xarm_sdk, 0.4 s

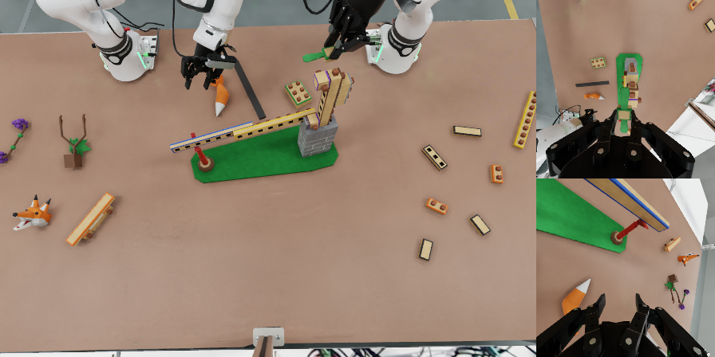R 224 -206 182, 33 -44 -84, 35 -77 54, 62. L 353 174 476, 9 -31 -94, 97 26 1, 30. Camera 867 30 1046, -34 -1 -94, 2 100 -2
right.set_servo_cartesian([224.2, -205.5, 182.2, 147.3, -5.9, 28.0])
right.set_gripper_position(587)
left.set_servo_cartesian([353.5, 173.6, 476.5, 179.4, 19.2, 104.7])
left.set_gripper_position(288)

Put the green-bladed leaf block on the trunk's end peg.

right.set_servo_cartesian([249.7, -277.5, 193.9, 147.0, -0.1, 23.2])
left.set_servo_cartesian([363.0, 179.1, 456.7, 181.4, 18.7, 105.7])
left.set_gripper_position(0)
